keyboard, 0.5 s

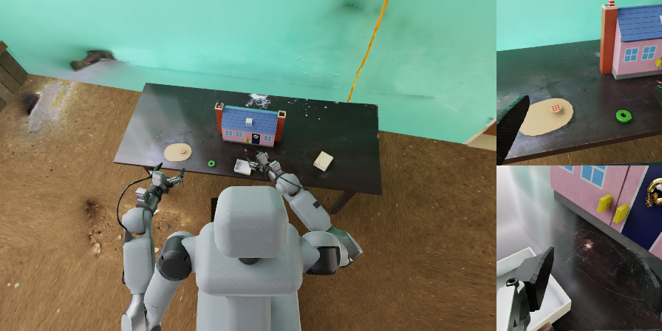R 27 1206 700, -48 44 76, 81 -11 58, 65. L -324 1053 557, 27 29 92, 96 -2 -27, 100. Camera 1274, 0 88 47, 100 -1 0

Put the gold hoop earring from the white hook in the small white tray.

R> d6 r15 w22 i6 e18 j4 x12
